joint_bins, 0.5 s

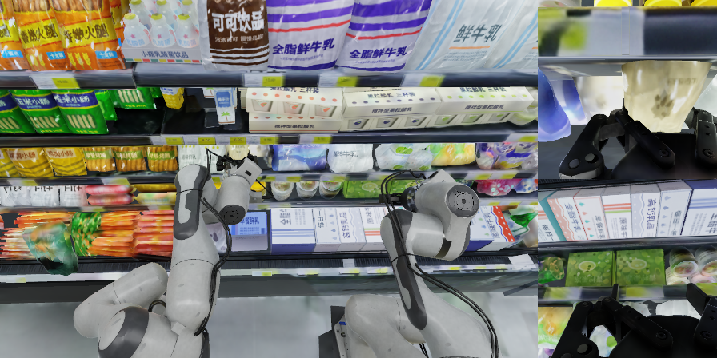R joints -4 -63 -6 -161 -4 127 -9, 350 -425 605, 48 -1 -88, -3 100 -2, 87. L joints 39 -49 -68 -151 25 184 -76, 511 110 576, 90 8 -42, -9 100 0, 68. Camera -134 -28 1462, 52 2 -85, 7 -100 2

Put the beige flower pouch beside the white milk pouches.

128 128 128 128 128 128 128 253 121 127 131 126 128 123 127 255
